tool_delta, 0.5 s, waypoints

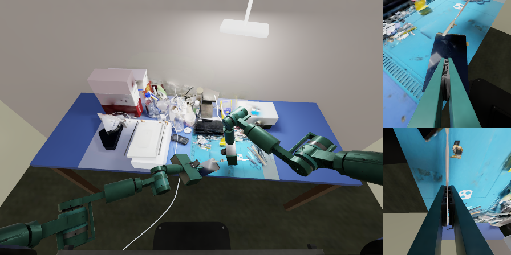R 216 794 409, 25 97 -3, 8 1 100, 3. L 46 822 371, 61 70 36, 51 -1 -86, 0. Base. Camera 857, 0 79 62, 100 0 0

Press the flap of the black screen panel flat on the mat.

R504500504500500500497 L499499501500500500500 B500500500
